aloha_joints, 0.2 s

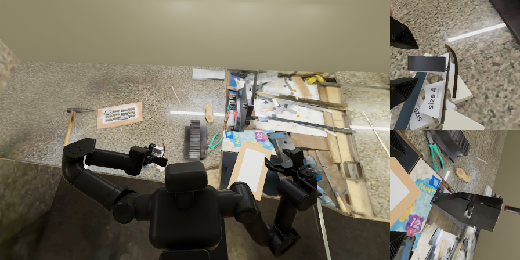R joints 25 -24 -74 -151 -5 71 88, 272 -448 262, 76 29 -57, 38 -92 3, 103. L joints 57 124 35 -150 28 66 -4, 396 229 70, 55 -2 -84, -78 35 -52, 46. Camera -127 -50 1289, 48 0 -88, -3 -100 -2
[0.993, 2.171, 0.603, -2.621, 0.492, 1.152, -0.065, 0.44, 0.433, -0.416, -1.290, -2.630, -0.090, 1.231, 1.542, 1.00]

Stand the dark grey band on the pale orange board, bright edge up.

[1.003, 2.171, 0.601, -2.613, 0.487, 1.149, -0.061, 0.28, 0.433, -0.416, -1.290, -2.630, -0.090, 1.231, 1.542, 1.00]
